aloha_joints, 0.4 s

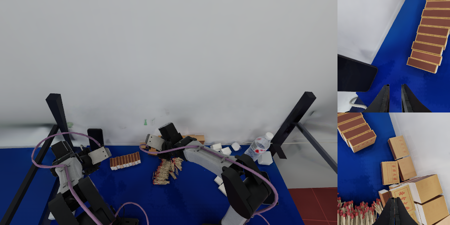R joints 41 97 65 -20 -5 -39, 320 72 124, 40 47 -79, 92 -23 33, 0. L joints 45 73 41 -36 37 98, 257 342 118, 64 -21 -74, -71 -55 -45, 12. Camera -109 17 865, 67 2 -74, 6 -100 2
[0.778, 1.278, 0.719, -0.625, 0.641, 1.708, 0.13, 0.720, 1.701, 1.127, -0.341, -0.092, -0.678, 0.00]

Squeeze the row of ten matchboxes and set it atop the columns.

[0.803, 1.378, 0.652, -0.527, 0.732, 1.944, 0.13, 0.772, 1.880, 1.210, -0.206, -0.167, -0.860, 0.00]
